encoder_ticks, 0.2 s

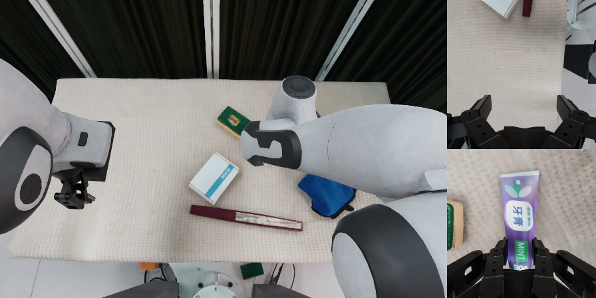R joints 12 22 -2 -131 2 154 -12, 522 -155 36, 1 0 -100, -41 -91 0, 29. L joints 0 -41 0 -153 1 111 45, 328 256 306, -1 1 -100, -100 0 1, 85. Camera 180 2 848, 37 -1 -93, 3 -100 2
2188,2299,2028,554,2068,3797,1915,29,2053,1584,2047,308,2057,3316,2561,85

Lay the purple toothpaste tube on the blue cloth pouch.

2191,2221,2023,543,2060,3727,1921,0,2053,1584,2047,308,2057,3316,2561,85
